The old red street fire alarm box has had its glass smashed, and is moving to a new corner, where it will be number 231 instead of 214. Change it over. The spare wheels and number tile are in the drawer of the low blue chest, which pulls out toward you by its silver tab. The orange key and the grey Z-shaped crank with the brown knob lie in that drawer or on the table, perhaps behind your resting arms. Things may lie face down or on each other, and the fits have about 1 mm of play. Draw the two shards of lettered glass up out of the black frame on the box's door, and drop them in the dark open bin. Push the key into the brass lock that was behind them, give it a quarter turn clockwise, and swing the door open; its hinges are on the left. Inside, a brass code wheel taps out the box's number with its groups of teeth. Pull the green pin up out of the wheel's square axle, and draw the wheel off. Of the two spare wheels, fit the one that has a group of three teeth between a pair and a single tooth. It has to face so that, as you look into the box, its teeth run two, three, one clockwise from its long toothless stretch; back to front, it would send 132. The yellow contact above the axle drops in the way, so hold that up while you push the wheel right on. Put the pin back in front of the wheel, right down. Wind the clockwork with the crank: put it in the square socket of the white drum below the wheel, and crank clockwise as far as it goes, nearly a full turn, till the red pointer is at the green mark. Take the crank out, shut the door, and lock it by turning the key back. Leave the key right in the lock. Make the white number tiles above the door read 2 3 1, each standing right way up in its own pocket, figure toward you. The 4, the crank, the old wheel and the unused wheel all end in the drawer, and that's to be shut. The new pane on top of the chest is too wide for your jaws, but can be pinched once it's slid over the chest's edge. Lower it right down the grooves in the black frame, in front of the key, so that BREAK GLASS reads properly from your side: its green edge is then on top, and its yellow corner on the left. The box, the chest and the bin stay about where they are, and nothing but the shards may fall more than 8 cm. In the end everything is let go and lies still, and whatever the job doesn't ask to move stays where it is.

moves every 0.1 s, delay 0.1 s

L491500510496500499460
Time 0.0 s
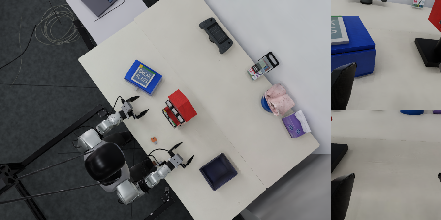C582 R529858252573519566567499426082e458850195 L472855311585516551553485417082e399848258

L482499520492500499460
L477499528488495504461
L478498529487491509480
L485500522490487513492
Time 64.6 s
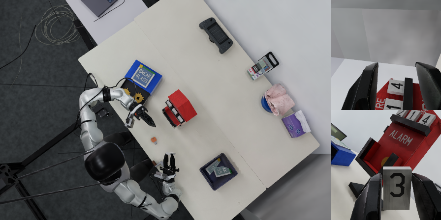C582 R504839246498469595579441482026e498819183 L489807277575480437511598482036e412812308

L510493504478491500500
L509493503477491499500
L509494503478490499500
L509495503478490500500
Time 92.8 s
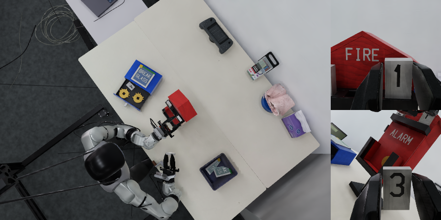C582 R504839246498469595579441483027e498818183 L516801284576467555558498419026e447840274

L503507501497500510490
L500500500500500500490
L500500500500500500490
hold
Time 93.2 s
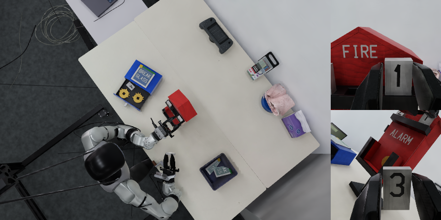C582 R504839246498469595579441483027e498818183 L516802285578471556558500419026e448839273

hold
hold
hold
hold
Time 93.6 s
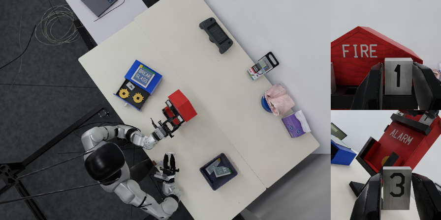C582 R504839246498469595579441483027e498818183 L516803285578472556558500419026e448839273

hold
L500500500499500500490
L501501500498500502490
L501503500498500504490
L501504500499500503490
L501505499
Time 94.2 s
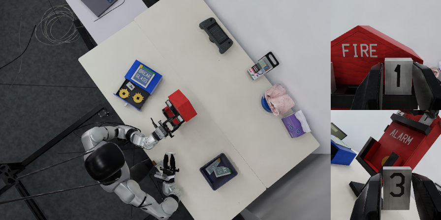C582 R504839246498469595579441483027e498818183 L516803285579475557558500419026e448839273

L501504499
L501504499
L501504499
L501504499
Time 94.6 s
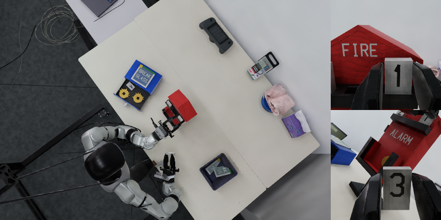C582 R504839246498469595579441483027e498818183 L516803285579475557558500419026e448839272

L501504500
L500503500
hold
hold
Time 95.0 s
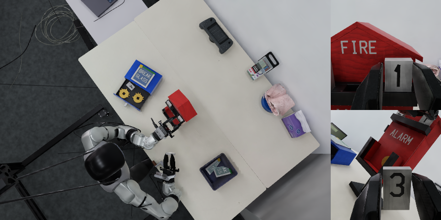C582 R504839246498469595579441483027e498818183 L516804285579476557558500419026e448839272

hold
hold
L500500500500500500514
L500500500500500500508
hold
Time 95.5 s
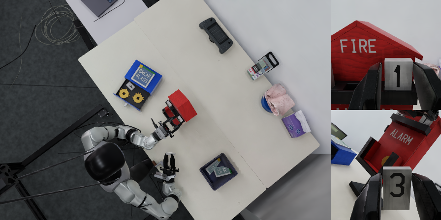C582 R504839246498469595579441483027e498818183 L517804284579476557558500419035e448839272

hold
hold
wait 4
L496500497
L492502495
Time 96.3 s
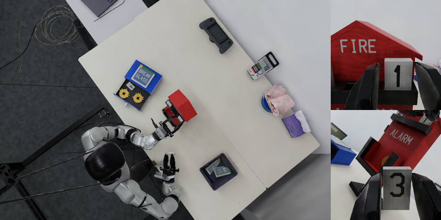C582 R504839246498469595579441483027e498818183 L516804284579476557558500419034e448840272

L489503492
Re500500500 L493501493e497502501
L493501493
L492503492
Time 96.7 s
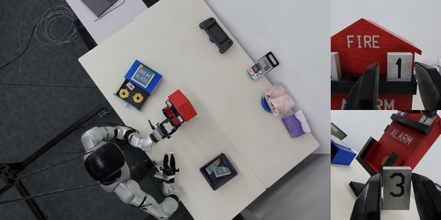C582 R504839246498469595579441483027e498819183 L513805283578476557559500419034e446841272

L490503490
R500493507505506503490 L485506500501502501500
R499487513510513505490 L479509511501503501500
R499482517512517506490 L474511518500504501500
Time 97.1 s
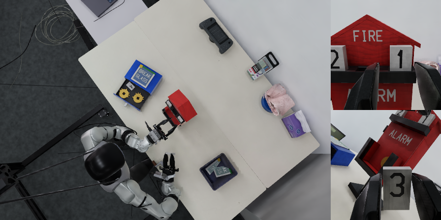C582 R503837247505465594579444476026e498819183 L508808283579476556558502419034e441843274

R499481518512517505490 L472510519498505501500
R500484515510513504490 L476506516498504500500
R500484516509512505490 L476506517498504500500
R500482517509512505490 L474508519499504501500
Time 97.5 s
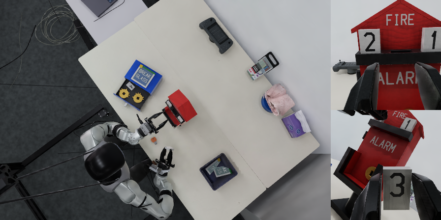C582 R503832253523455586576453456026e497822184 L498812290582479553554502416034e429846279

R499482518509512505490 L472508521499504501500
R498478522509511505490 L472507520498505500500
R497474526509511506490 L471507522498505499500
R496472527509510506490 L472506522499504499500
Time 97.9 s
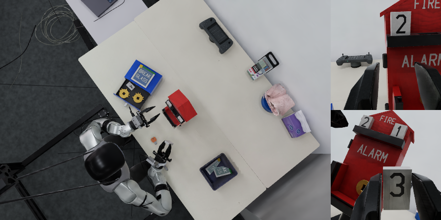C582 R502825261537448577572464441026e497827189 L488817298585484549550502414034e413846282

R497471527507508507490 L472504522499504498500
R498470527507506507490 L472504522499503498500
R498468528506505508490e498514530 L472504523500503499500e455478499
R499478518504503505490e496511520 L482501516e472482503
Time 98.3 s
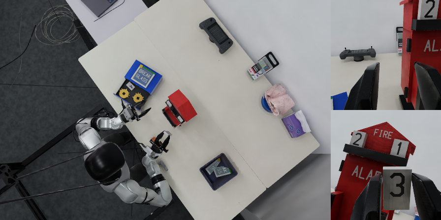C582 R501816272548447569570476433026e497832198 L478821305588485546546502411034e396842281

R502476517504503506490 L482501516500502498500
R502471520505503509490 L479504518499502499500
R501465526507502512490 L474508522499502501500
R503478515504502508490 L483502516
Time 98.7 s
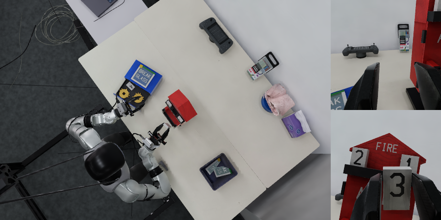C582 R501807279556449565570487430026e496834208 L471824310589487543543501410034e387836279

R508482515503504508490 L485501514
R511483516503505509490 L486502512501501500500
R511480518504505510490 L484505513e488488498
R511485513503505508490 L487502512501501500500
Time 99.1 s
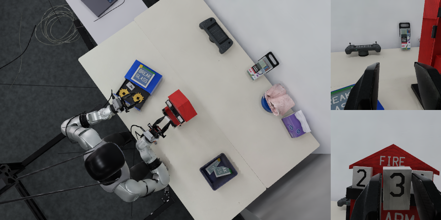C582 R503802285564454561568496426026e494834218 L466825314590486542542500409034e383833277

R511489511502505507490e491500520 L492501508
R511491509502505506490e491501516 L495499505
R509492507502504504490 L497500503
R508493506501504503490 L497500503
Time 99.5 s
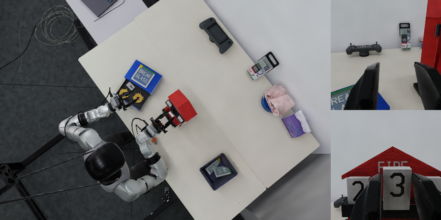C582 R507801289572459557563502422026e492834224 L465825315590485540541500409034e382832278

R505492506502503503490 L497500503
R505492506502502503490 L497500503
R505493505502502503490 L498500502
R504493504502502502490
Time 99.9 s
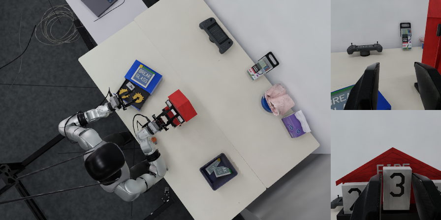C582 R509800291574462555561505421026e491833227 L464825316590485541541501409034e382831277

R501493503
R500494501
R498493500
R498493500
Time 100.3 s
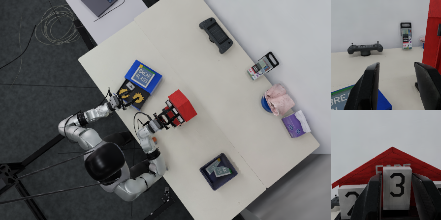C582 R510800292576463553559505419027e491832228 L464825316590486541542501409034e382831277

R498493500
R497493500
R498494500
R498496500
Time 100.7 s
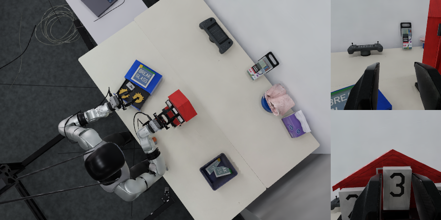C582 R510799292576463553559506420027e491832229 L464825316590486541542501409034e382831277

R499498500
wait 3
R499500500
R498500500
R498502500
R499503500
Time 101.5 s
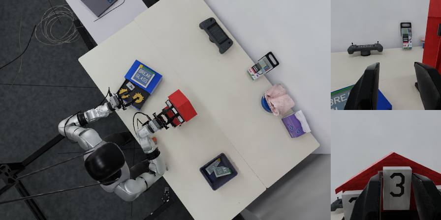C582 R510798292576462553560507420027e491832229 L464825316590486541542501409034e382831277

R499505500
R500506500
R500505500
R501504500e495506498
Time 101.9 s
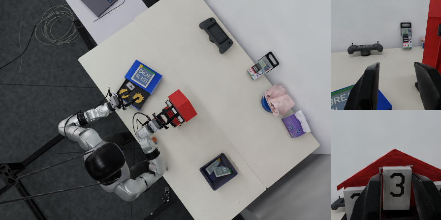C582 R509800292576463554560508420027e490833229 L464825316590486541542501409034e382831277

R501504500e494507498
R501503499
R502502499
R501503499
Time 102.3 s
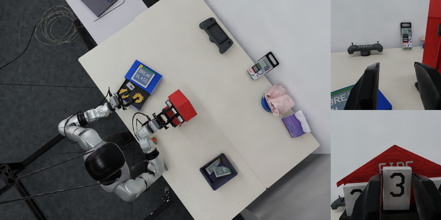C582 R509801292576463553560508420027e489834228 L464825316590486541542501409034e382831277

R501503498
R500503496
R500503497498500500490
R500504498496500501490
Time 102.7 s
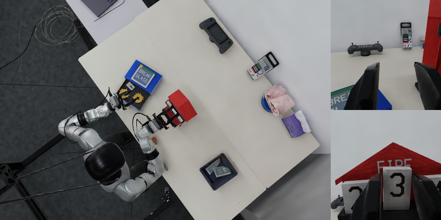C582 R509801292576463554560508420027e489835228 L464825316590486541542501409034e382831277

R502505500493501502490
R502505501492501504490
R502506502491501505490
R502507503491500505490
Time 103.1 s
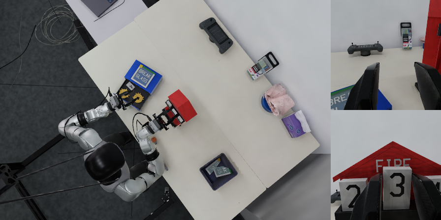C582 R510801292577469556559504420026e489834228 L464825316590486541542501409034e382831277

R501508503493500503490
R500507502496500502490e494504501
R500504501e494505501
R500503500
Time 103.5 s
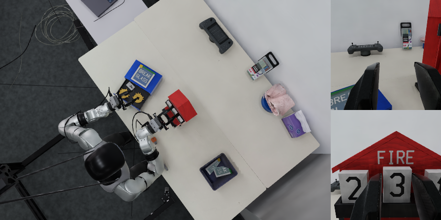C582 R510804293578476557559502420027e488834229 L464825316590486541542501409034e382831277

R500501500
hold
hold
hold
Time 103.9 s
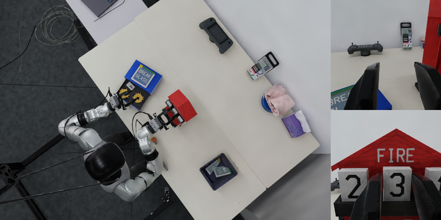C582 R510804293578476558560502420027e488835229 L464825316590486541542501409034e381831278

R500501499500501499514 L503507492501507505506
R500500499500501499508 L507515484502513509506
L509519480503517511500
L509521479503518511500
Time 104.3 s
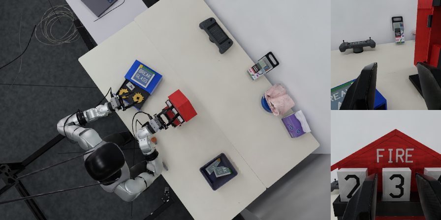C582 R510804292578475557559501419035e488835229 L466828313595491532532505405039e381829279

R496502498 L509522478504519512500
R492503495 L508522478504519512500
R489503492 L508522478504519512500
R488502492 L508523478503519512500
